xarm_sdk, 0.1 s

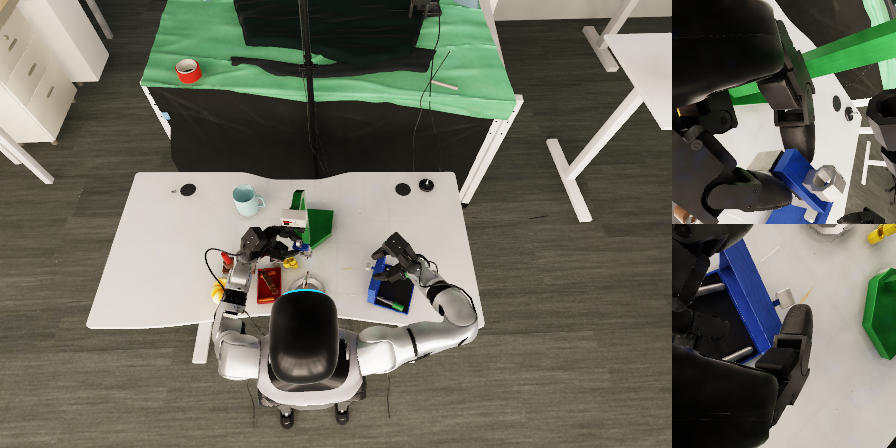R 273 -177 172, -11 83 -54, 95 -8 -31, 60, tips 0 45 133, -3 118 128, -44 44 62. L 319 36 211, -27 -93 -24, -96 28 -1, 17, tips 17 -69 128, 17 -90 131, -33 -36 59. Camera -162 -46 1157, 50 -2 -86, -5 -100 0
right.set_servo_cartesian([272.9, -176.8, 171.6, -150.5, -51.6, 61.5])
right.set_gripper_position(514)
right.move_thumb(-0.4, 45.2, 133.1)
right.move_index(-2.7, 117.8, 128.2)
right.move_middle(-43.5, 44.3, 62.1)
left.set_servo_cartesian([318.9, 36.1, 211.4, -178.2, -76.1, -108.2])
left.set_gripper_position(150)
left.move_thumb(17.3, -69.4, 128.1)
left.move_index(16.6, -90.4, 131.0)
left.move_middle(-32.8, -36.3, 59.0)

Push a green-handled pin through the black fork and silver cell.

right.set_servo_cartesian([277.4, -212.4, 149.3, -159.5, -46.3, 64.0])
right.set_gripper_position(566)
right.move_thumb(-0.2, 46.1, 133.1)
right.move_index(-2.5, 117.1, 128.2)
left.set_servo_cartesian([337.8, 44.1, 209.6, -179.5, -73.1, -100.3])
left.set_gripper_position(0)
left.move_thumb(17.3, -69.5, 128.1)
